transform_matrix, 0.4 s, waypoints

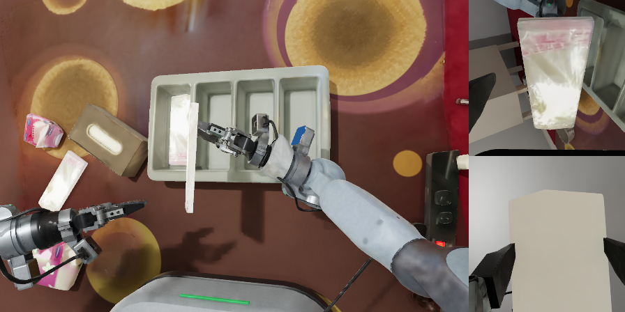R 408 18 317, 35 86 37, 0 40 -92, 73. L 254 102 356, 26 -87 -41, 0 43 -90, 101. Camera 294 -199 901, 9 23 -97, 2 -97 -23
right matrix: 0.937 0.001 0.348 0.408 -0.320 0.395 0.861 0.018 -0.137 -0.918 0.371 0.317; gripper: 0.073
left matrix: -0.965 0.001 0.262 0.254 -0.237 0.428 -0.872 0.102 -0.113 -0.904 -0.413 0.356; gripper: 0.101

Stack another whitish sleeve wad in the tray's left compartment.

right matrix: 0.940 -0.004 0.341 0.415 -0.308 0.420 0.854 0.021 -0.146 -0.907 0.394 0.320; gripper: 0.033
left matrix: -0.965 0.001 0.261 0.254 -0.236 0.428 -0.872 0.101 -0.113 -0.904 -0.413 0.357
